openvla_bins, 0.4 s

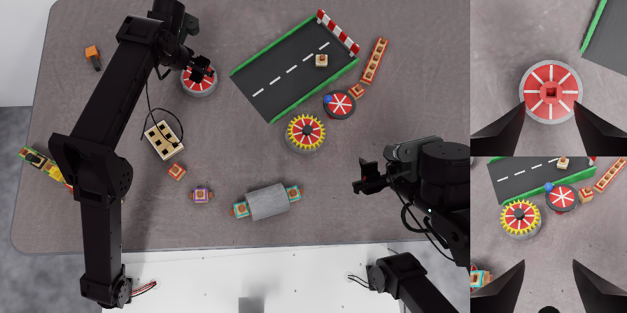R 283 6 610, -16 -38 91, 97 -24 7, 52. L -111 -226 763, 21 -6 97, 86 48 -16, 52. Camera 765, 0 -30 -95

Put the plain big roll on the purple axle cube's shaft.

128 128 127 128 128 128 145 128 128 129 128 128 128 146
